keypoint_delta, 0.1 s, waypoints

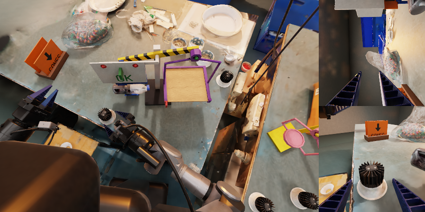R -224 700 197, -79 14 59, 60 0 80, 77. L -410 543 269, 52 1 85, -1 100 -1, 36. Camera 762, 0 94 35, 100 0 0

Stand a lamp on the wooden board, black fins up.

R468510522498501496503501504 L499501501503504499503495499
